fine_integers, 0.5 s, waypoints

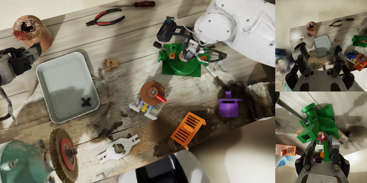R 547 -173 66, 6 5 -100, 69 -72 0, 39. L 574 279 331, 69 -15 -70, -21 -98 0, 88. Camera 344 107 703, 19 -11 -98, -31 -95 4
54664,-17281,6578,-28835,-11651,-1110,3920,57449,27928,33107,28130,-3000,11726,8818

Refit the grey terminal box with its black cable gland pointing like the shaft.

54619,-17284,9403,-28828,-11509,-1046,4579,56157,25423,32167,28635,-3213,10665,8776
